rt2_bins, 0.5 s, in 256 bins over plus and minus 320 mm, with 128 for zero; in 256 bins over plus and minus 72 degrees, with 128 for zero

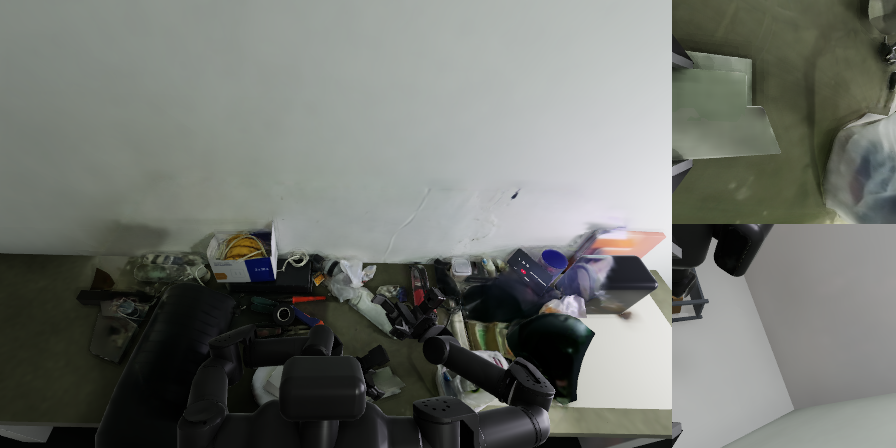R 323 -149 354, -16 74 66, 91 36 -18, 106. L 229 -169 46, 7 -59 -80, -94 -31 15, 65. Camera -118 -17 1206, 67 -1 -74, 1 -100 2

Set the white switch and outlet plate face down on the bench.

0 128 128 128 128 128 128 0 128 128 124 128 128 128 199
